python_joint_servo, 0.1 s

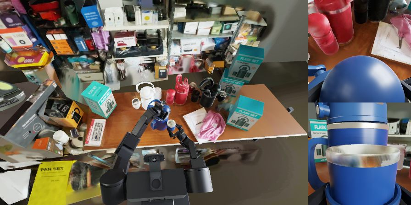R joints -11 14 7 -65 -5 38 -32, 492 -153 125, 76 61 23, 63 -78 -1, 75. L joints 45 0 -37 73 31 -14 -55, 566 -108 269, 50 -65 -57, -80 -61 -1, 80. Camera -149 -5 1415, 57 -1 -82, -7 -100 -3
right.servo_j([-0.200, 0.252, 0.118, -1.127, -0.080, 0.655, -0.561])
right.gripper.move(0.075)
left.servo_j([0.785, 0.007, -0.647, 1.280, 0.545, -0.244, -0.961])
left.gripper.move(0.080)

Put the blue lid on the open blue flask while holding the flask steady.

right.gripper.move(0.055)
left.servo_j([0.784, 0.007, -0.653, 1.273, 0.545, -0.242, -0.971])
left.gripper.move(0.060)
